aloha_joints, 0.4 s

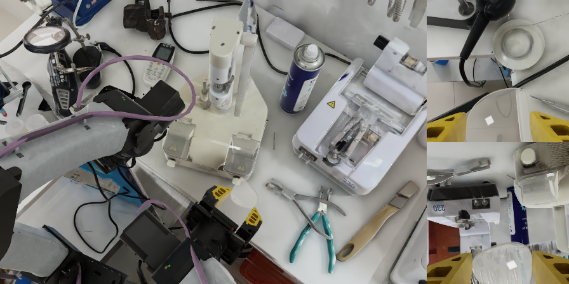R joints 72 91 50 -40 61 -97, 221 -17 134, 86 -20 -48, 25 97 5, 46. L joints -14 87 49 -53 -31 -86, 244 259 78, 10 51 -85, 95 -30 -7, 50. Camera 46 -47 831, 35 15 -92, 41 -91 0
[-0.241, 1.527, 0.848, -0.923, -0.546, -1.495, 0.53, 1.258, 1.585, 0.865, -0.698, 1.065, -1.691, 0.49]

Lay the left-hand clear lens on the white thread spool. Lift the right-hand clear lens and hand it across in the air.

[-0.145, 1.688, 1.006, -0.955, -0.592, -1.686, 0.50, 1.260, 1.589, 0.882, -0.683, 1.126, -1.688, 0.45]
